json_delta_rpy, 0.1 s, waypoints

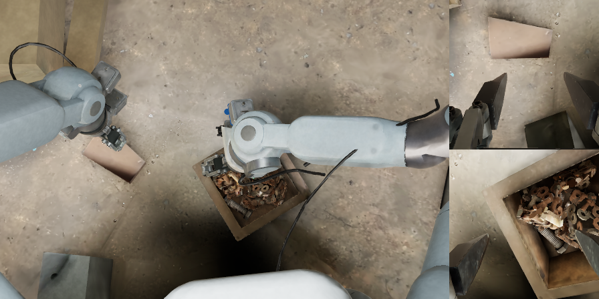R 341 -9 147, -1 18 -98, 6 -98 -18, 83. L 422 232 214, -1 0 -100, -60 -80 1, 56. Camera 107 20 1450, 21 -2 -98, -10 -99 0

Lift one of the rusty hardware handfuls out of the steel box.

{"right": {"position": {"x": -4.2, "y": -1.6, "z": -2.0}, "rotation": {"roll": -2.5, "pitch": -3.3, "yaw": 11.9}}, "left": {"position": {"x": 0.3, "y": 0.7, "z": 0.0}, "rotation": {"roll": 0.2, "pitch": -0.3, "yaw": 0.2}}}
